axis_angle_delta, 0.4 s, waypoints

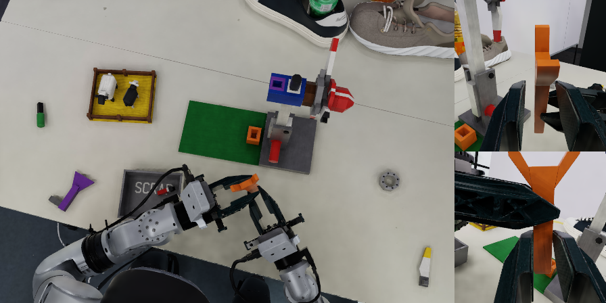R 257 -62 135, 73 66 17, 61 -74 28, 15. L 262 -48 158, 62 -78 9, -78 -63 2, 26. Camera 79 -60 947, 28 8 -96, 27 -96 0

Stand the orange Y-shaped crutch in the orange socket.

right position: 0.0 0.0 0.0; gripper: 0.0
left position: 0.3 -0.3 -0.1; rotation: -0.79 0.50 0.36 0.3
